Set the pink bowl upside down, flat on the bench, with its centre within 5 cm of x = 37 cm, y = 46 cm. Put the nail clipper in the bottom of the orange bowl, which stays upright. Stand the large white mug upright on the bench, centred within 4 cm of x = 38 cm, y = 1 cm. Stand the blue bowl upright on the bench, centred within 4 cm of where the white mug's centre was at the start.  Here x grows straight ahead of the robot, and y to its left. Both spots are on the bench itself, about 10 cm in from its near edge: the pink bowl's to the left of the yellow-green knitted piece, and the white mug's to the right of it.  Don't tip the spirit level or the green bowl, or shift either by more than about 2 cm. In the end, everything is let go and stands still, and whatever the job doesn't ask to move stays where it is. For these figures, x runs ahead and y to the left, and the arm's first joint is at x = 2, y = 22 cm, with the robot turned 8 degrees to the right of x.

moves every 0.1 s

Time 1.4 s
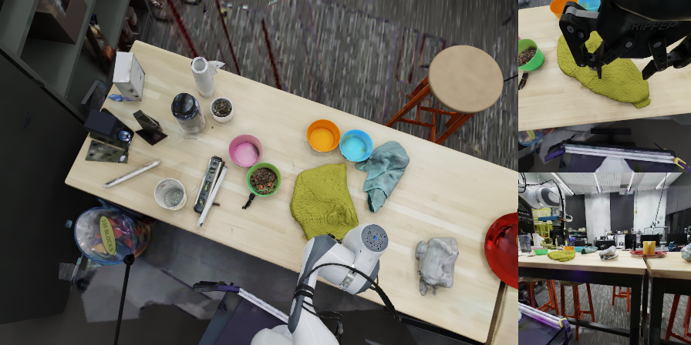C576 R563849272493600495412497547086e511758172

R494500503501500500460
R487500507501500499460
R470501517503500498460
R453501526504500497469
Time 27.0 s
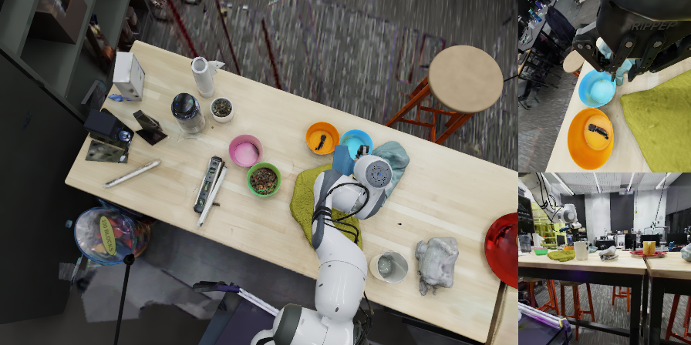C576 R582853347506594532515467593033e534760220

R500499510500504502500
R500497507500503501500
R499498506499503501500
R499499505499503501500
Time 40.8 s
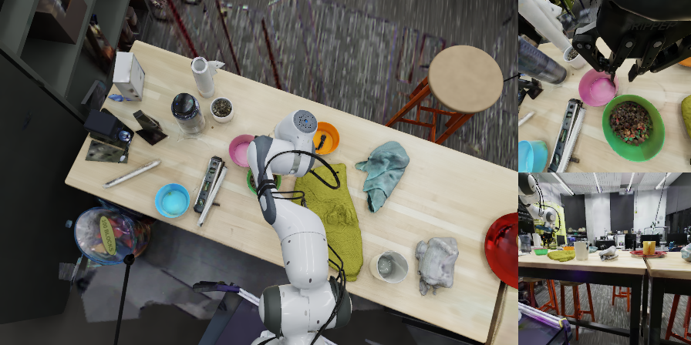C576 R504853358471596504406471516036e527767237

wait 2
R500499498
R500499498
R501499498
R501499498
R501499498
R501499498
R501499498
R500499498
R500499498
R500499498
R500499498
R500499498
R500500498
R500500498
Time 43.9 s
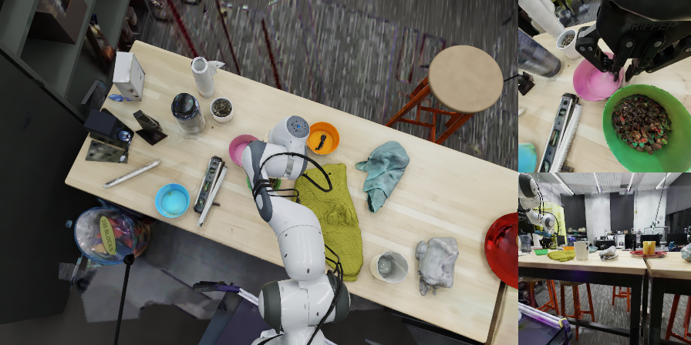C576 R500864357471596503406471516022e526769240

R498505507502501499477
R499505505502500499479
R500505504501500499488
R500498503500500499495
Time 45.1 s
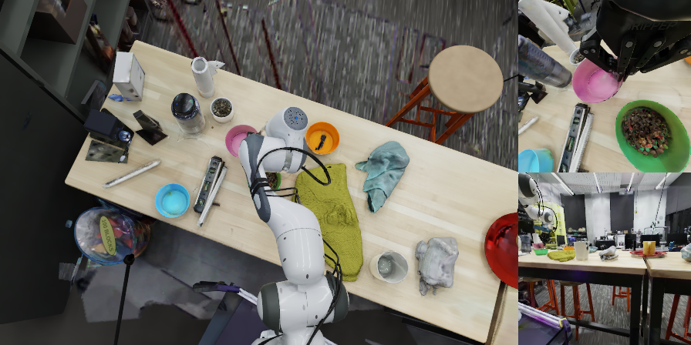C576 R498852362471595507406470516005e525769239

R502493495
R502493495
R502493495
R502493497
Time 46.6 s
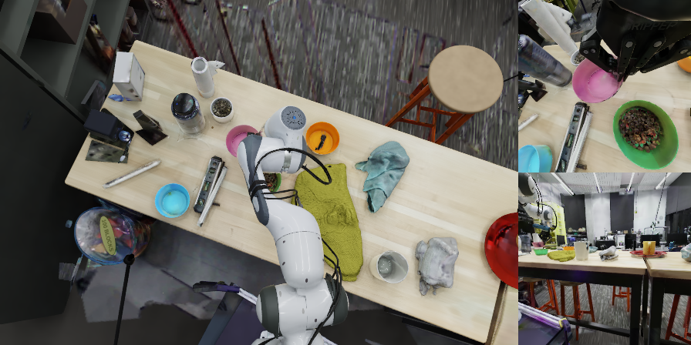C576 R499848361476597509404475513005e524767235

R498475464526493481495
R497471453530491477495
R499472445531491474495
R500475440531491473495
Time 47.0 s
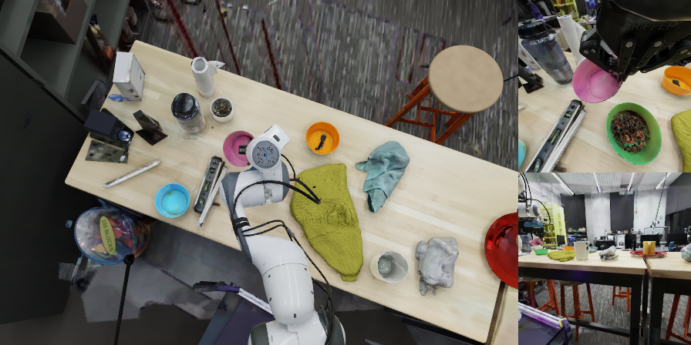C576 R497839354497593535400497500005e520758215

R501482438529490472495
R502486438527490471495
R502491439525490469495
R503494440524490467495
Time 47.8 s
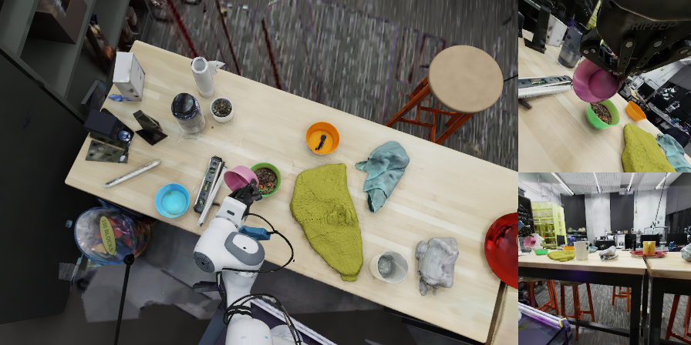C576 R495831325538554575421561496005e501761172

R508503449517496460495
R510504451517497459495
R512506453517500458495
R512508456517501458495
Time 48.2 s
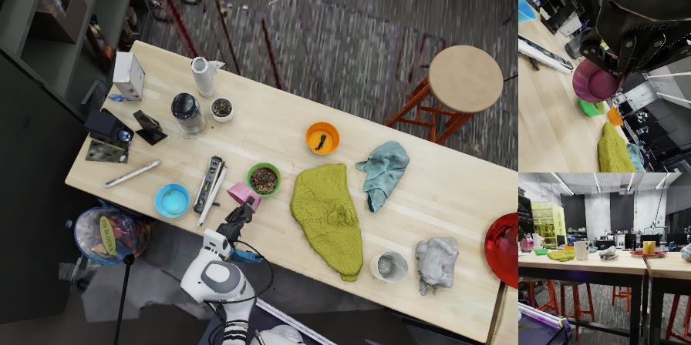C576 R493833312550524583450586505005e487774155

R512511459516503457495
R512514463516504457495
R511518467515505458495
R510522470515507459495
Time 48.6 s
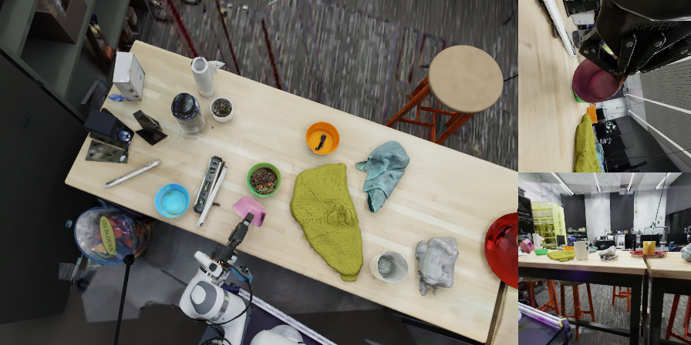C576 R493836302555492583485597519005e478789144

R511526476512507465495
R511528482510508470495e459553503
R511525491506506480495e467540507
R510523498503505489495
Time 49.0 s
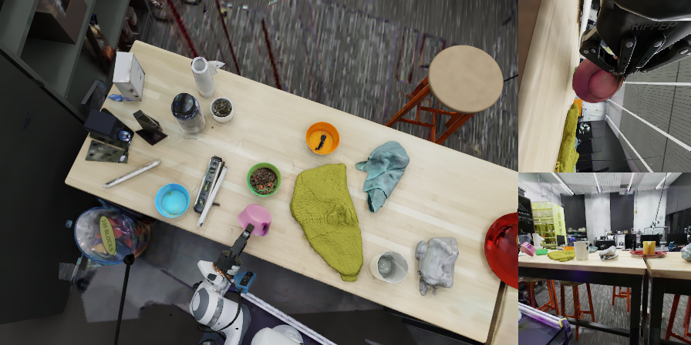C576 R494843294550463578518593532005e468802142

R508516502501504495495
R508512503499504498495
R508509503499504499495
R508509502499504500495
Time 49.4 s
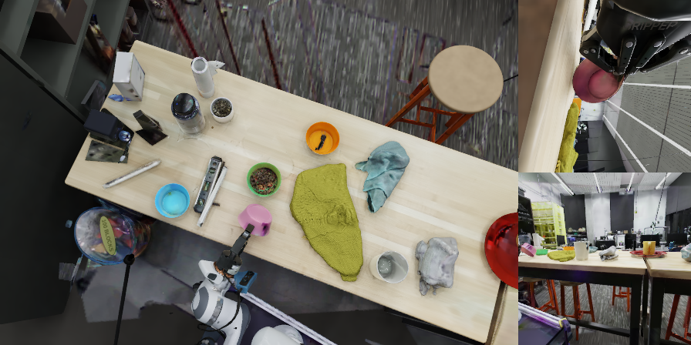C576 R494844294550461577520592533005e466805143

R508509502499504500495
R509510502498504499495
R507508502498503499495
R505507502498502499495
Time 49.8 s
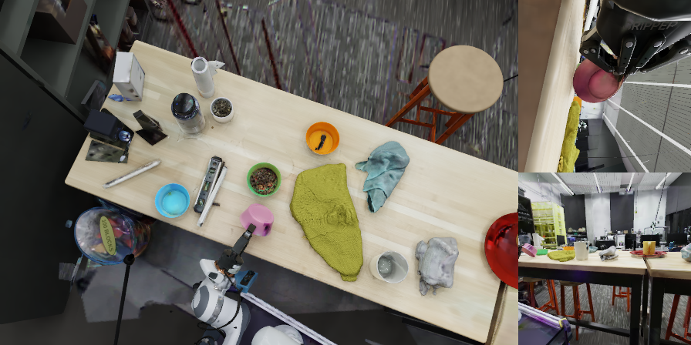C576 R495845294552460576521592534005e465806144

R503506502
R501506501
R501506501
R501508501
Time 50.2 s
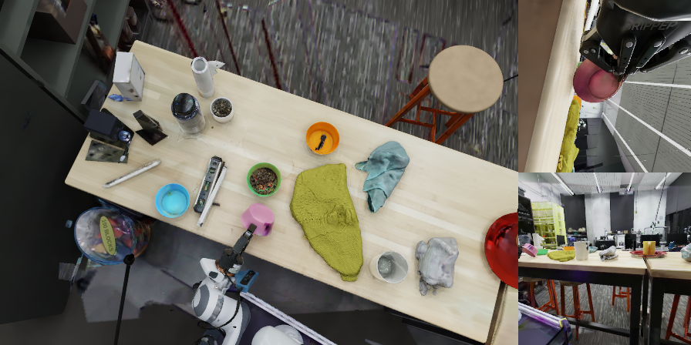C576 R495845294552460575522592533005e464807144

R501510501
R501509501
R501509501
R501509501
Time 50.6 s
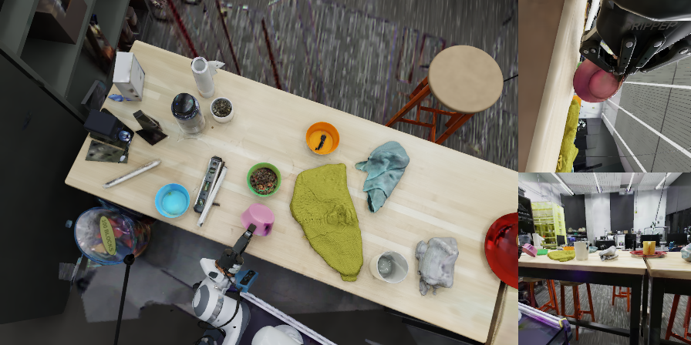C576 R495845294552459575523591534005e464808144

R502509501
R502509501
R502509501
R502509501
R502509501
R501508500497500502514
R501506499496500503507
R499505498493500505520
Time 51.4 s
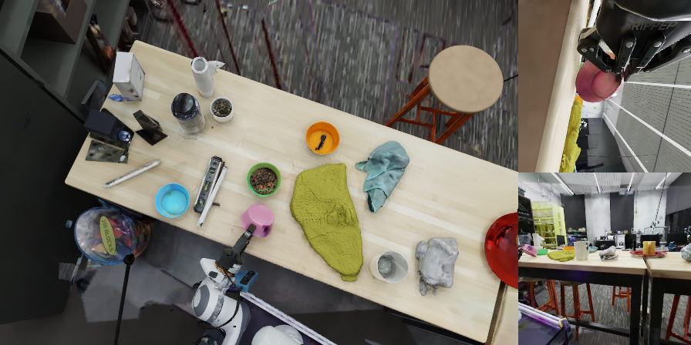C576 R495846294552461576522592532015e464808144

R498502495491500507511
R497503493485500510527
R497505490481499513517
R500506489477499516532
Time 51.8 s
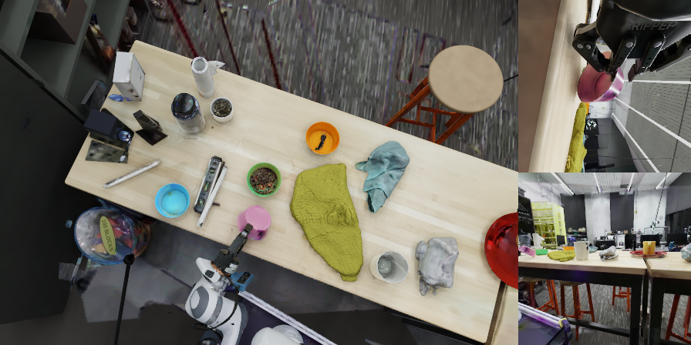C576 R493846295554472579516596523034e468802143

R505510490473500518523e567422507
R509516494471500518529e567425516
R511522497470500518519
R513529500469500518524
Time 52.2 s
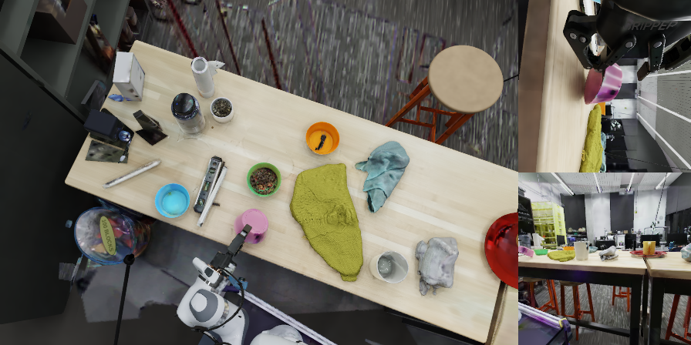C576 R493847295556506582495600497071e485784144

R514532503469499517515
R514534503471499516513
R514536502473500514505
R511536499477500512500
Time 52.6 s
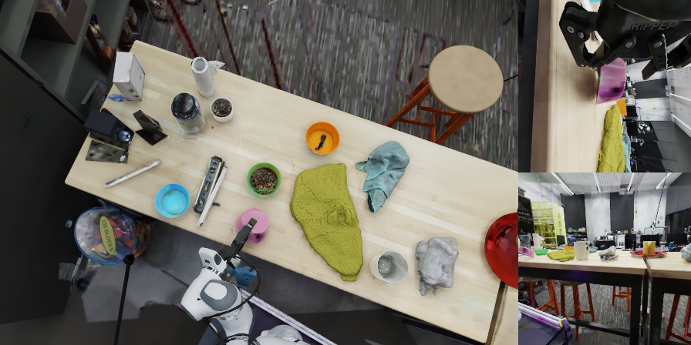C576 R495851297553533579480595475086e494773150

R508534496480500510500
R502528490486500506500
R498522485490500503500
R493517479494499500500e525490504
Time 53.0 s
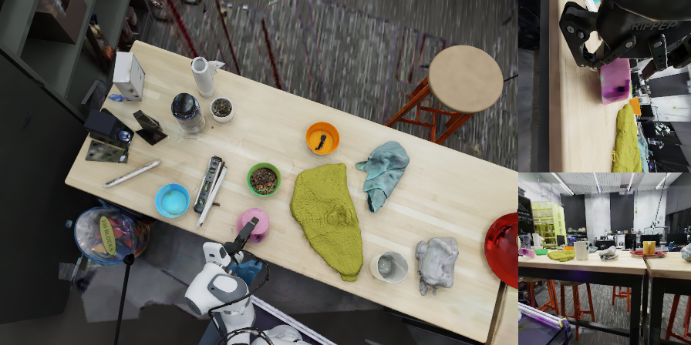C576 R495857297549548573471588462086e499768155

R492513474496500499500e527493498
R493512470496501498500
R495512467497501497500
R495508465497501497500
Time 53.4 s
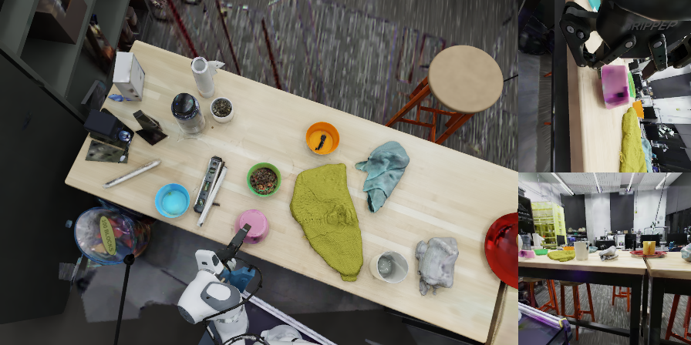C576 R488858291546550573470587460086e505768153

R495503463497502496500
R495494462498502496500
R496486463498501496500
R499482469499501496500
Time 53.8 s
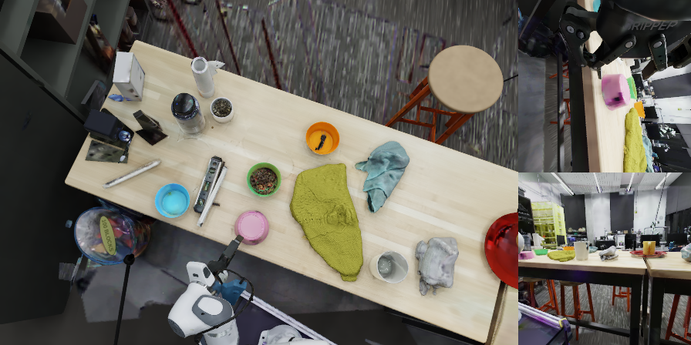C576 R482855282546551573469586459086e513769148

R502482474499501496500
R507489483499502496500e525501496
R511496489498502496500e517497502
R513501493497503496500
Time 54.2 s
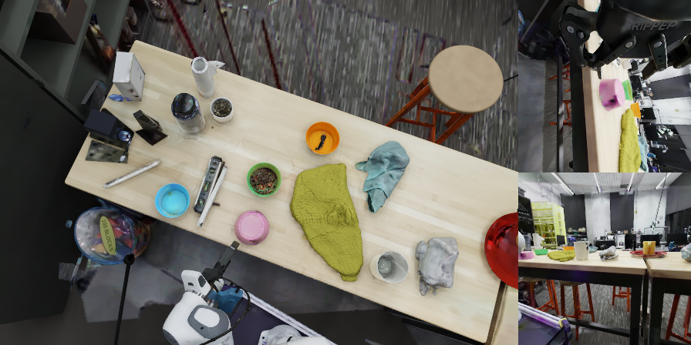C576 R480851278545549574470587461086e519771144

R513504495497503496500
R513505495497502496500
R512505495497502496500
R510506495497502496500
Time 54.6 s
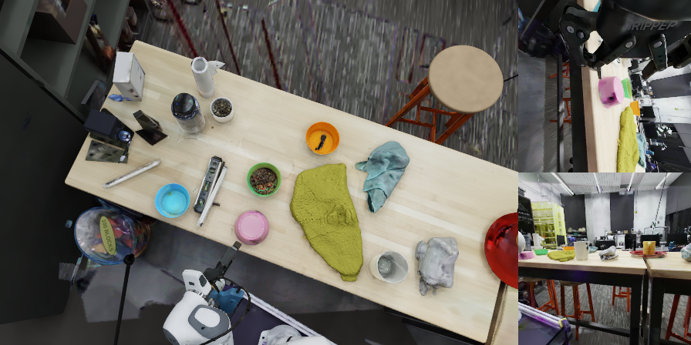C576 R482850277548550573471587460086e520771145

R507506496498501497500
R504505498
R502503500
hold
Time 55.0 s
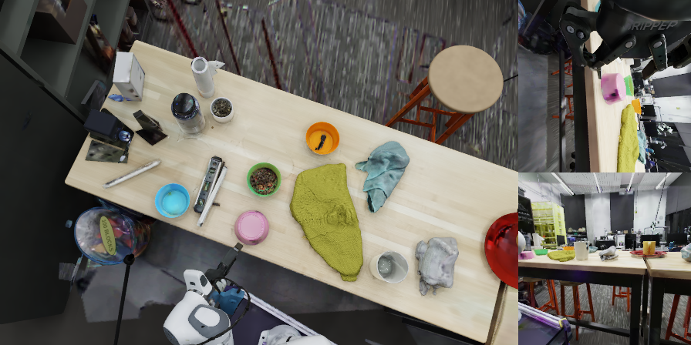C576 R483852276549550571472586458086e521770146

hold
R500498501
hold
hold
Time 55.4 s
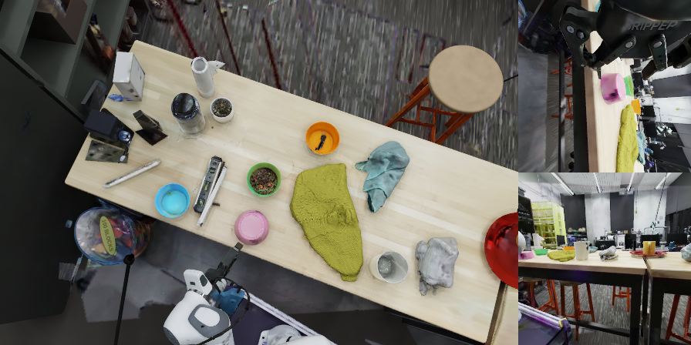C576 R483852276549550571473587458086e521769146

hold
hold
hold
hold
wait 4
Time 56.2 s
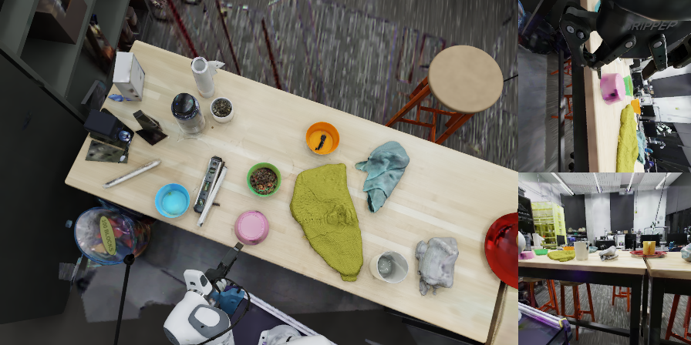C576 R483852276549550571472587459086e521769146

hold
hold
hold
hold
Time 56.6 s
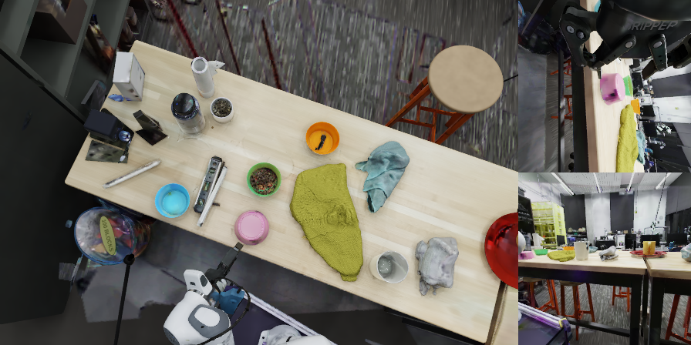C576 R483852276549550571472587459086e521770146

done
